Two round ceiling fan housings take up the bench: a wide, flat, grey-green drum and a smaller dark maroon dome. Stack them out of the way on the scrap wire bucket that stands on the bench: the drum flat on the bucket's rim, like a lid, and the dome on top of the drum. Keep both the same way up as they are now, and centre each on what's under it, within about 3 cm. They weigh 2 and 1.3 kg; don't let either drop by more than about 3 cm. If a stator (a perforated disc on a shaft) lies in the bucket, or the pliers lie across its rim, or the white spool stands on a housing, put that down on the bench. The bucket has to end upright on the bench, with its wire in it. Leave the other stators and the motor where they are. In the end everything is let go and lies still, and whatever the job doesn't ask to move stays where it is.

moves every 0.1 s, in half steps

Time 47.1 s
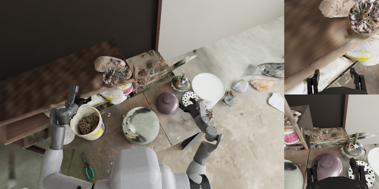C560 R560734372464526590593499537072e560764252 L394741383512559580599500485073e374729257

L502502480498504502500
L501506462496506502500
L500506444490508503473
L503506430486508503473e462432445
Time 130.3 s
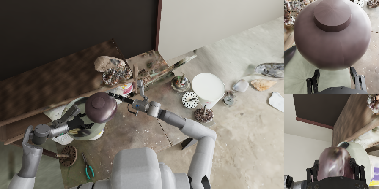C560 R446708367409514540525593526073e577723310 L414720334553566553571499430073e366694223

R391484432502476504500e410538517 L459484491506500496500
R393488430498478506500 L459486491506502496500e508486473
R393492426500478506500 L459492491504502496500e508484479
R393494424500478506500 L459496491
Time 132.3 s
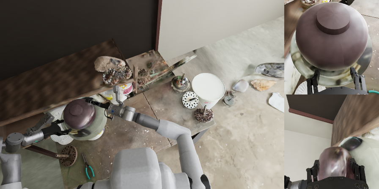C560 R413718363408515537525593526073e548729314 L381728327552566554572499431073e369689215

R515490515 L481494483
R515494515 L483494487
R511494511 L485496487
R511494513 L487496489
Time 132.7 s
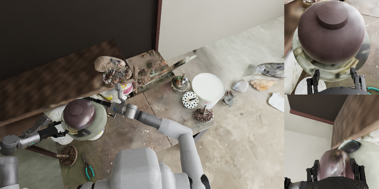C560 R416716366408515537525593526073e550729314 L378727325552566554572499431073e369688213

R509494511 L489496489
R509494511 L489496489e505486490
R509494509 L489498489e507484492
R509496509 L489500489
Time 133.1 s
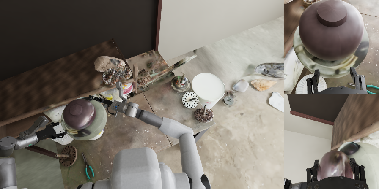C560 R417716367408515537525593526073e551728314 L377726323552566554572500431073e370686212

R506496506 L492500493
L496500498
hold
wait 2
R514494501 L488494493500496500500
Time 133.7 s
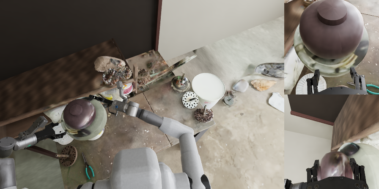C560 R418715368408514536525593526073e552728314 L376726322552566554573500431073e370686211

R528490502 L481488491500492500500
R546484503 L469482486500488500500
R554482502 L467480485502486500500
R538488501e523516488 L477484490502490500500
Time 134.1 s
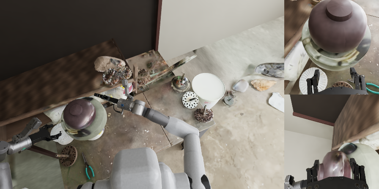C560 R427711369408514537525593527073e558727314 L370723320547566558578500437073e372685208

R530492500e515520487 L481488491500492500500
R530494498 L481488491500492500500
R532492502 L481486491500494500500
R524496500 L484488493500494500500e506486494
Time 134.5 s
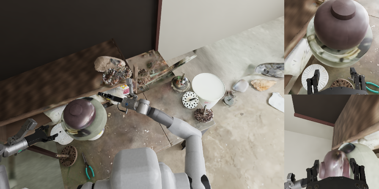C560 R432709369408514537525593526073e562729312 L367721318545566560580500441073e373685207

R516498499e505516490 L486494495e506486494
R514500499e499520488 L490498495
R512498499 L492496495500496500500
R510498499 L492494495
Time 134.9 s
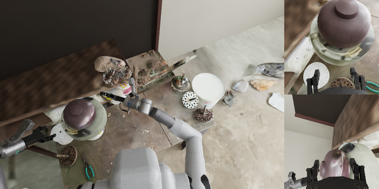C560 R435708369408514536525593527073e562731311 L365720317543566562582500443073e374683206

R512500499 L492496495
R512500499 L492496497500496500500
R510500499e497516490 L492496497
R506502498e493516491 L498496498
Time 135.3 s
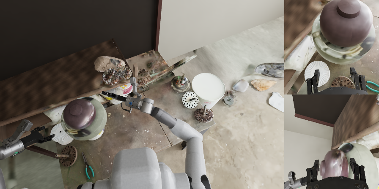C560 R438707369408514537525593527073e563732310 L363719316541566562583500445073e374683205

R500504498
R498504498
hold
hold
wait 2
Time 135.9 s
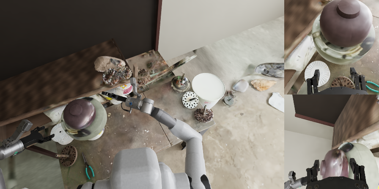C560 R438707369408514536525593526073e563733309 L363719316541566563584500445073e374683205

hold
hold
hold
hold
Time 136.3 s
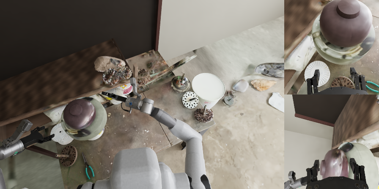C560 R438708369408514536525593526073e563733309 L363719316541566563584500445073e374683205

hold
hold
hold
hold
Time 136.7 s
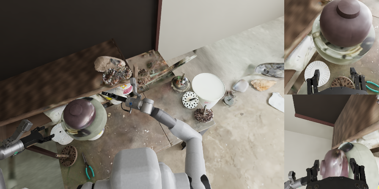C560 R438708369408514536525593526073e563733309 L363719316541566563584500445073e374683205

hold
hold
hold
hold
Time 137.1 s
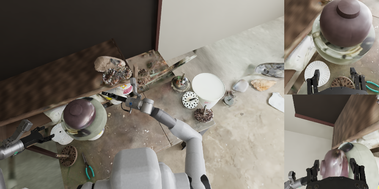C560 R438708369408514536525593526073e563733309 L363719316541566563584500445073e374683205

done
